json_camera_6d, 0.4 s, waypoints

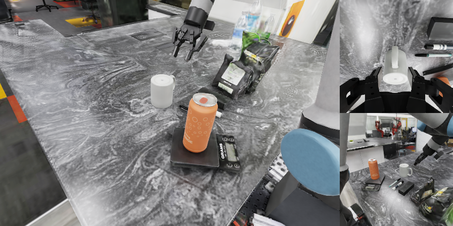R 44 -217 680, -37 91 18, 81 41 -41, 45. Camera 427, 5 -76 -65
{"arm": {"position": [0.044, -0.217, 0.680], "rotation": [0.452, 0.004, 0.892, 0.811, 0.414, -0.413], "gripper": 0.045}}

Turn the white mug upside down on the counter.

{"arm": {"position": [0.049, -0.252, 0.656], "rotation": [0.509, -0.155, 0.847, 0.811, 0.415, -0.412], "gripper": 0.045}}
